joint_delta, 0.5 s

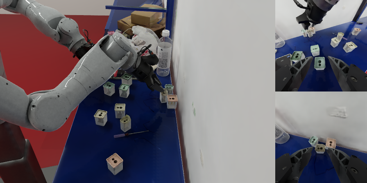R joints -49 -92 47 -73 69 42 -66, 593 25 75, 69 -1 -72, -2 -100 0, 47. L joints 68 -15 -38 -123 -61 22 3, 396 124 79, 56 -56 -61, -71 -71 0, 47. Camera 341 -704 645, 17 77 -61, 98 -22 0

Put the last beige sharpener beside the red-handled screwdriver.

R509497488546483474540501 L500500500499500500502501
